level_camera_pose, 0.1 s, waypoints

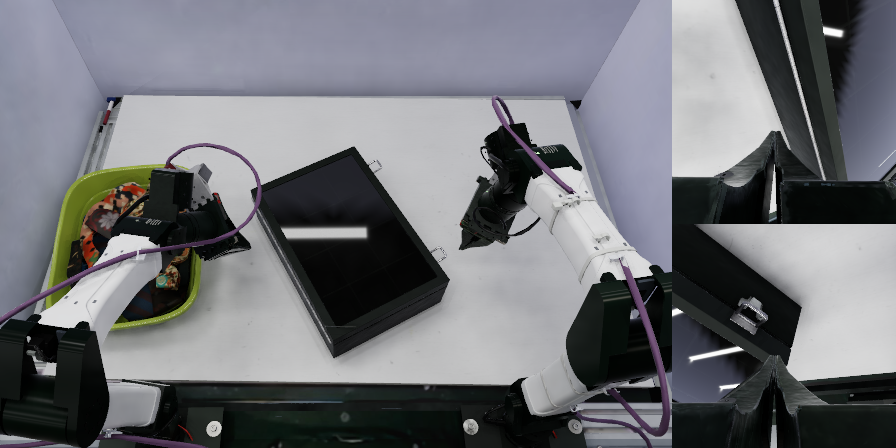R 228 798 451, -14 97 22, 87 22 -44, 0. L -169 827 465, 43 73 53, 82 -56 12, 0. Camera 949, 0 85 52, 100 0 0
R557700363486597522587522456000 L458707366543573553582444512000

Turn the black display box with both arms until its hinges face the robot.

R560696352505597524581510443001 L456701371548574546578439516000
